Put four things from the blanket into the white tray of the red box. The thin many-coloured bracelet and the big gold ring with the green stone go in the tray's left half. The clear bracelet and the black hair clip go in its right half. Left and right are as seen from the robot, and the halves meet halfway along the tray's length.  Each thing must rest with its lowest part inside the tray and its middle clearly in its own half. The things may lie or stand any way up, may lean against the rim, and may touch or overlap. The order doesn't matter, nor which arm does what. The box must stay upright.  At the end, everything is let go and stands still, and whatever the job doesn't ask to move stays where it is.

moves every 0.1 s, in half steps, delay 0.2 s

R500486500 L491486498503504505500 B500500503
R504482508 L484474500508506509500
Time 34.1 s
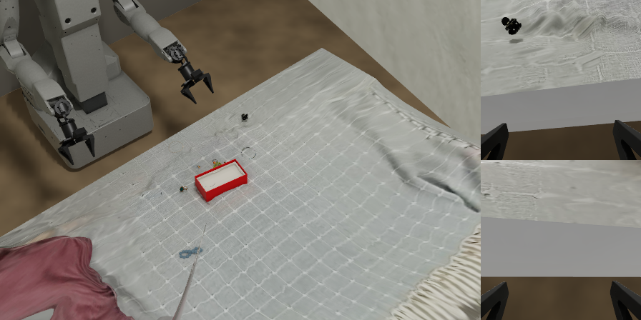C549 R344946634540563434424483438089e258913757 L459945722554562443421513440089e360913837 E500544

R504464508 L471446495512512514500
R502456507 L468426495515516517500
R503450505 L467428507515518517500
R505466507 L486442499511510511500
R508464506 L472442506521514519500e812360618
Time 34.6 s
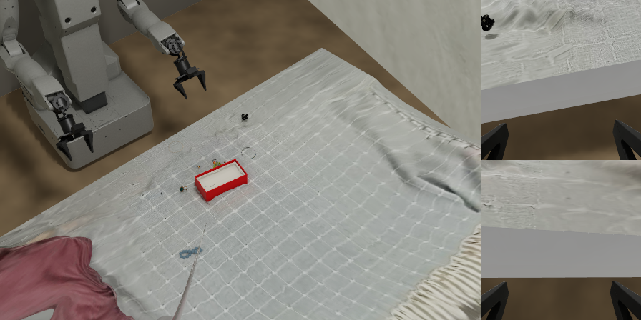C549 R343937634539563433423483438089e257912757 L449934719539572442414506450089e369911840 E500544

R505470509 L454438510529518525500e828334600
R503476510 L435430512535522530500e837310579
R505480507 L436430521538522530500e824298564
R507494508 L424434532539520525500e787310550
R507502508 L412440540538518522500e748324540
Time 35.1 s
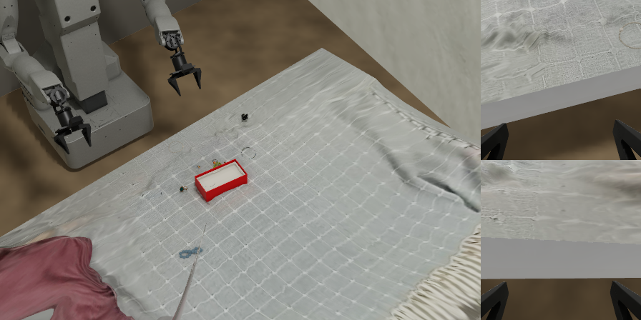C549 R343930633539563433423482438089e257911756 L444927713531573439410502456089e390903847 E500544

R505506509 L404442544538518517500e709344529
R505506509 L401448545533516513500e670366517
R505506509 L408454539528512507500e632388507
R505506509 L425460530520510503500e597414500
R504504508 L449464516513506500500e566438494
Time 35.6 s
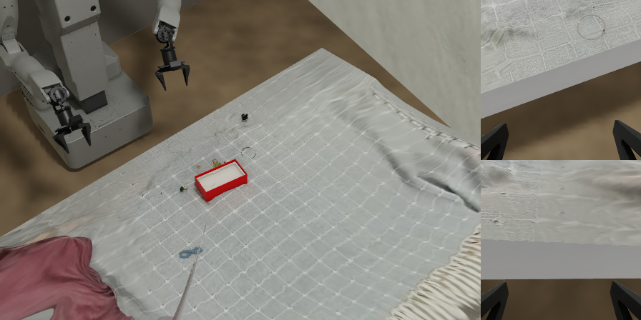C549 R343929633540563433423483438089e257911755 L429919711519581444406497465089e416889849 E500544

R503502505 L474468500502504497500e541458489
L499472492
L499484494
L491492498e525472494
L485494496500502500500e533462490
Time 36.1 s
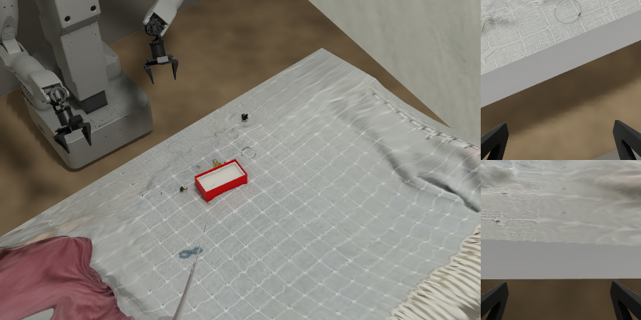C549 R344929633540563433423483438089e257911755 L419913713516585449405500469089e429877847 E500544

L491484493
L514470488497498495500
L498484493e526470490
L491492498e530460491
L500492500
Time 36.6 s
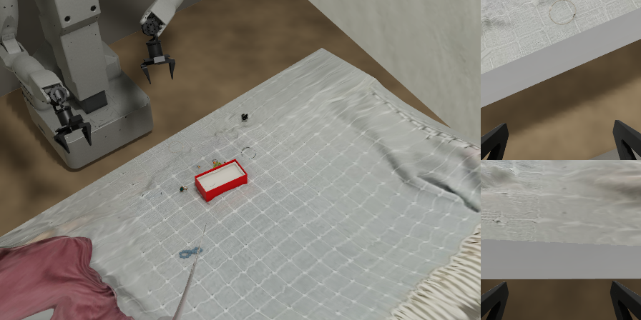C549 R344929633540563433423483438089e257911755 L416913712516585450405500470089e433873845 E500544

L523476493495498496500
L514486496
L506496499
hold
hold
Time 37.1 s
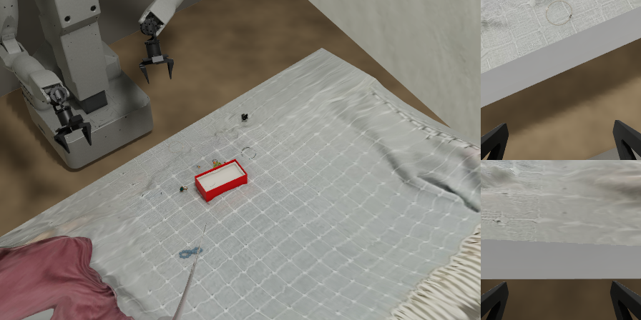C549 R344929633540563433423483438089e257911755 L415912712515585449404499470089e437869843 E500544

B505499500
B510498500
B515498500
B518497500
B519497500
B519496500
B519496500
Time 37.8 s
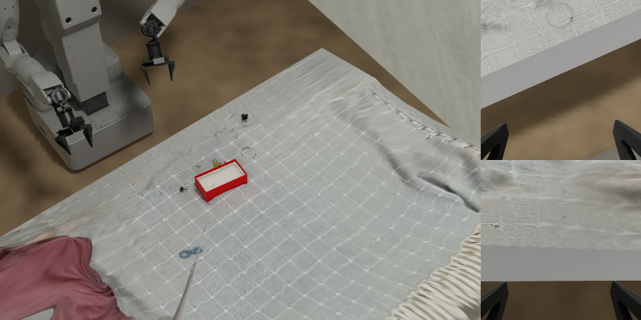C549 R346929631540563433424483438089e259911753 L416912710515585449404499471089e438869841 E500544

B519496500
B519496500
B519496500
B519496500
B519496500
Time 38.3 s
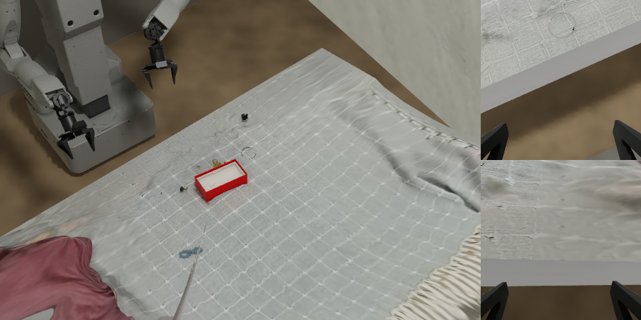C549 R349929625540563433424483438089e262911747 L419912704515585449404499471089e442869835 E500544

B519497500
B519497500
B519497500
B519496500
B519496500
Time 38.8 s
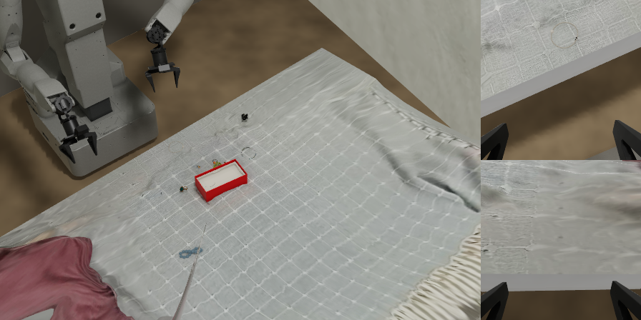C549 R352929620540563433424483438089e265911742 L422912699515585449404499471089e444869830 E500544

B519496500
B519496500
B519496500
B519496500
B519496500
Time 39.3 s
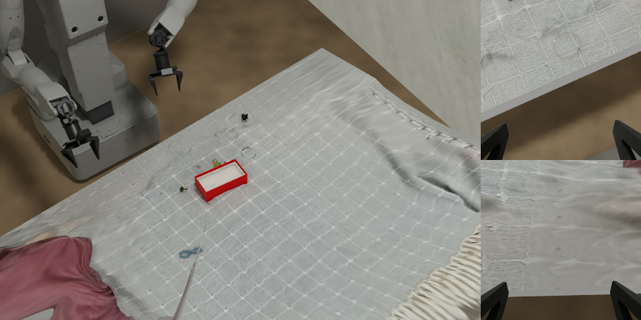C549 R355929615540563433424483438089e268911737 L425912694515585449404499471089e448869825 E500544

B519496500
B519496500
B519496500
B519497500
B519497500
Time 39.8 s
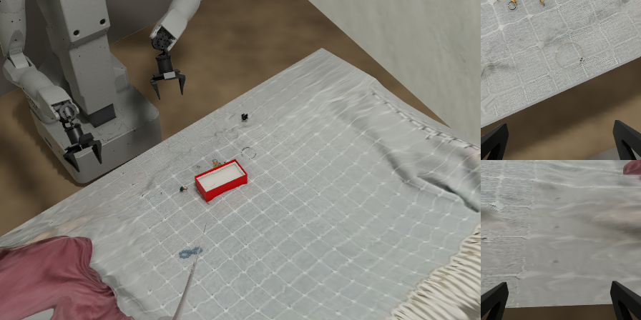C549 R358929609540563433424483438089e271911731 L428912688515585449404499471089e451869820 E500544

B519497500
B519496500
B519496500
B519496500
B519496500
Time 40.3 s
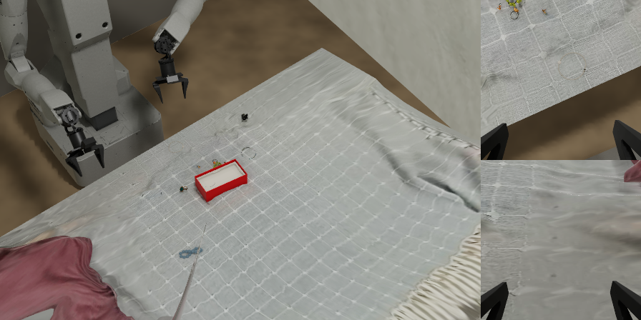C549 R361929604540563433424483438089e274911726 L431912683515585449404499471089e454869815 E500544

B519496500
B519496500
B519496500
B519496500
B519496500
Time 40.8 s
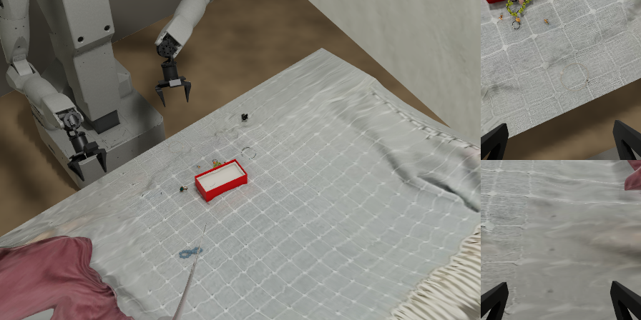C549 R364929599540563433424483438089e277911721 L434912678515585449404499471089e457869809 E500544

B519496500
B519497500
B519497500
B519497500
B519496500
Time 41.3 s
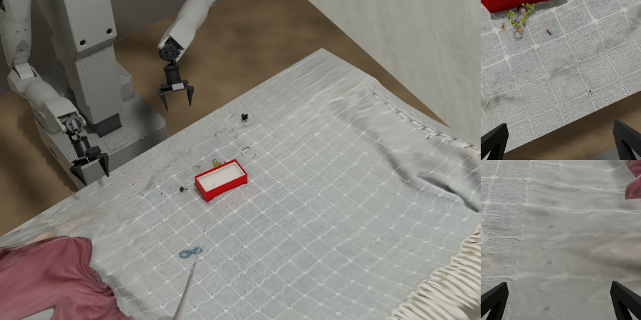C549 R367929593540563433424483438089e280911715 L438912672515585449404499471089e460869804 E500544

B519496500
B519496500
B519496500
B519496500
B519496500
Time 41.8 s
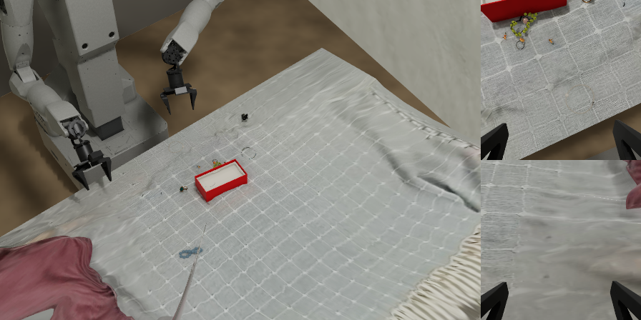C549 R370929588540563433424483438089e283911710 L441912667515585449404499471089e463869798 E500544

B520496500
B520496500
B520496500
B519496500
B519497500
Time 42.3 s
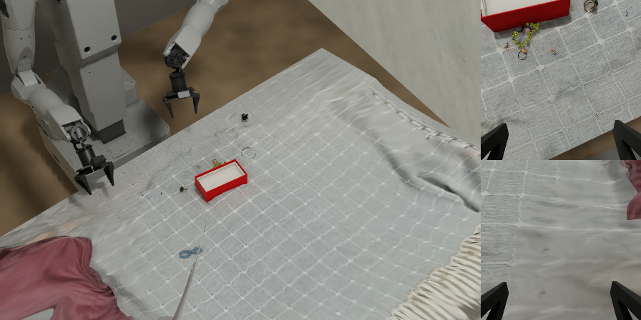C549 R373929583540563433424483438089e286911705 L444912662515585449404499471089e466869793 E500544

B519497500
B519497500
B519496500
B514497500
B509497500
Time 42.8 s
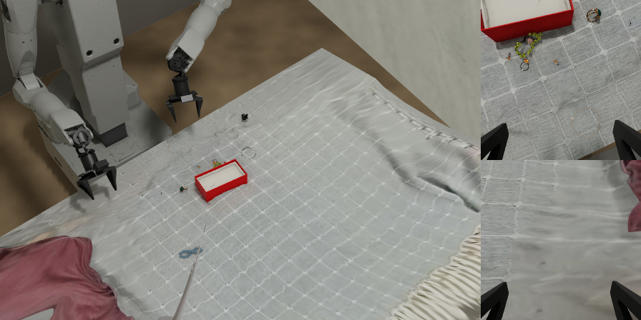C549 R376929577540563433424483438089e289911700 L447912656515585449404499471089e469869788 E500544

B505498500
hold
hold
hold
hold
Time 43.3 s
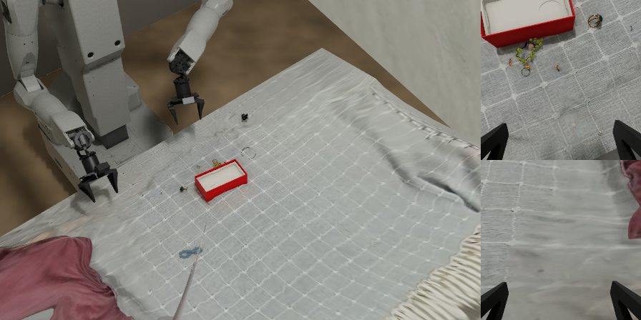C549 R377929575540563433424483438089e291911697 L448912654515585449404499471089e470869785 E500544

L495512503503502500460
L491526505506504502460
L485550509510508503463e513482490
L482568514513510503484e516480487
L492546507509506502500
L506532499506504499500
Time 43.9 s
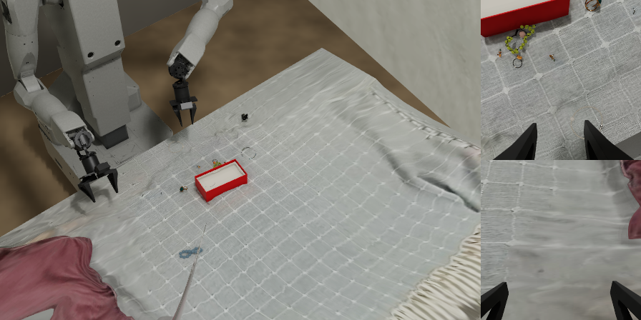C549 R377929575540563433424483438089e291911697 L444921657511588454403499475038e471868785 E500544

L493550505510508500500e509488479
L484558510513508503500e511484476
L486542504510506503500
L499522492504504501500
L495524496504506501500
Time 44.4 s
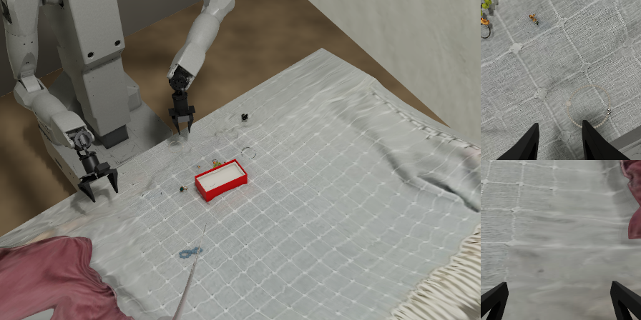C549 R377929575540563433424483438089e291911697 L442936661507593463402500481037e473866782 E500544

L490528503506504499500e513480477
L492522504504504501500e517474475
L499506494
L514492483
L506504492500500497500
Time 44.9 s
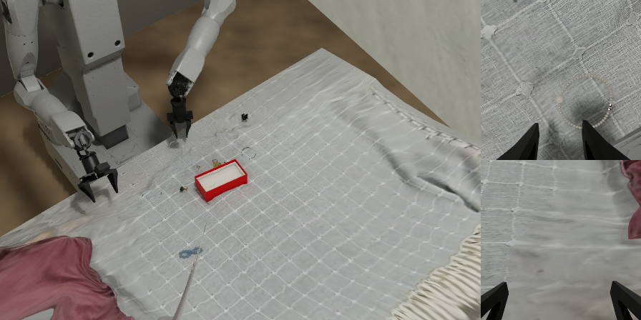C549 R377929575540563433424483438089e291911697 L439944663503595468401498485037e474864778 E500544

L497512498e512480479
L492516501503502500500e514476476
L501506496
L512486479
L505492491
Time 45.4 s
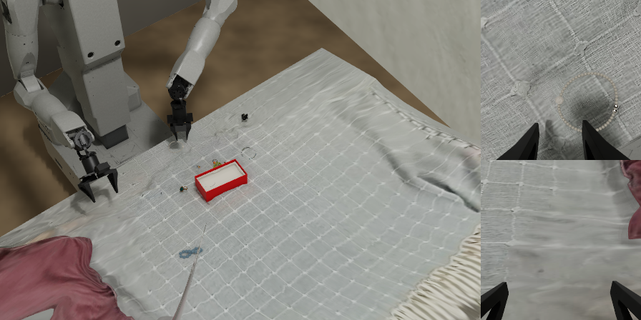C549 R377929575540563433424483438089e291911697 L439948663504595469401500486037e476862776 E500544

L498496496
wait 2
L497504498
L494510498
L496510499
L494510501e506488487
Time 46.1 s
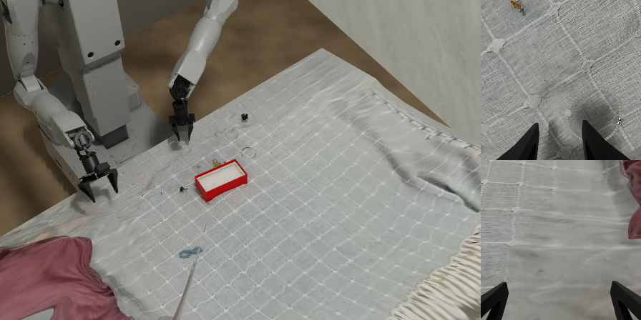C549 R377929575540563433424483438089e291911697 L441946660505594467401501486037e476861774 E500544

L496512499e507488485
L501504496
L504496485
L499504492499500502500
L497506498
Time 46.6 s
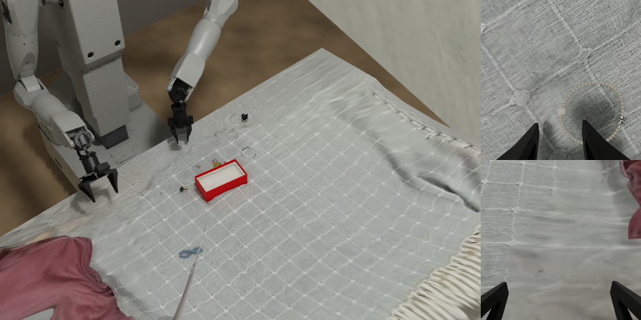C549 R377929575540563433424483438089e291911697 L439950662505595468401500486037e476861773 E500544

L498506499
L497510498
L497508498
L496508499
L497508500
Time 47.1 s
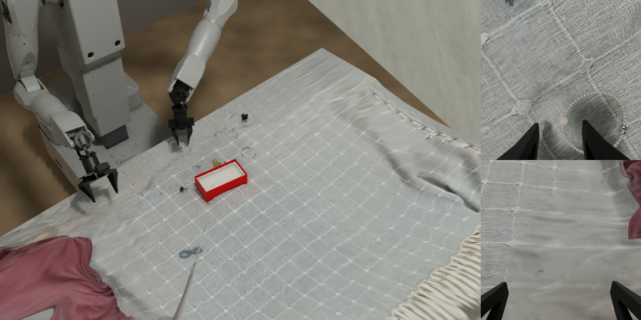C549 R377929575540563433424483438089e291911697 L439951660505594467401500486037e476861772 E500544

L500508500
L500506500
L498504499
L498504499
L498506499
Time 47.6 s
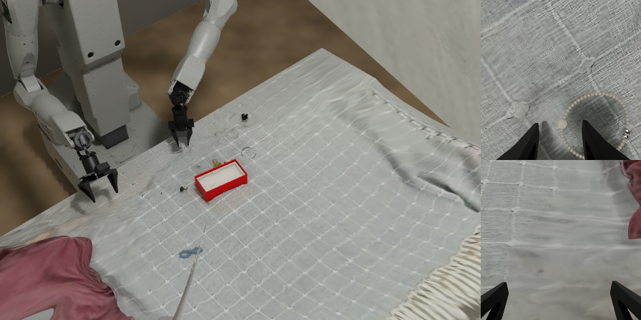C549 R377929575540563433424483438089e291911697 L439953660504594467401500486037e476862771 E500544

L497506500
L497506500
L497504500
L498504499
L498504499
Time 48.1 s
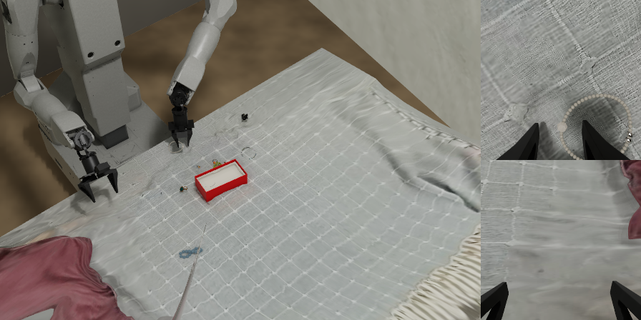C549 R377929575540563433424483438089e291911697 L439954660504594467401500486037e475862771 E500544

L498506499
L497506500
L500506500
L500500500
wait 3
L500500500500500500495
L500502500500500500495
L500502500500500500492
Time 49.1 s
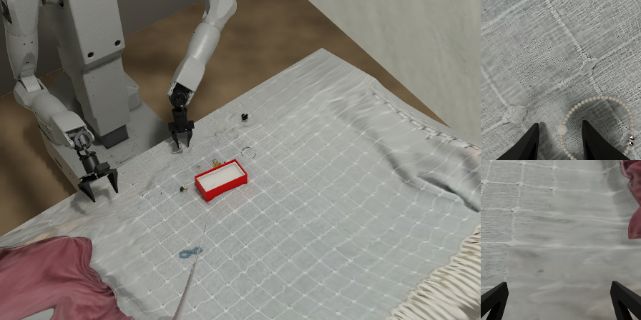C549 R377929575540563433424483438089e291911697 L439955660505594467401500486036e475863771 E500544

L497500500500500500492
L496500502500500503492
L494500501500500503492
L494500501500500503492
L494500501500500500492
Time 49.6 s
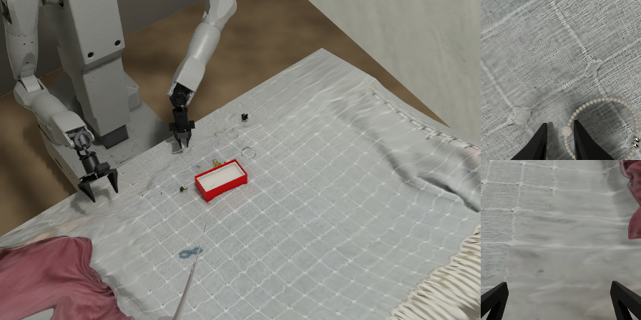C549 R377929575540563433424483438089e291911697 L440955660506594467401501486021e475863771 E500544

L493500502500500500494
L492500501500500503495
L492502501500502503495
L492500501500502503495
L493500502
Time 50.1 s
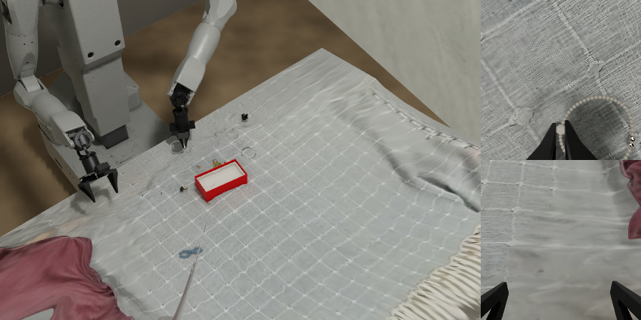C549 R377929575540563433424483438089e291911697 L441955660506594466401501485006e475862771 E500544

L493500502
L493500502
L493500502
L493482502502500501506
L496466502
L501430498
L508406496
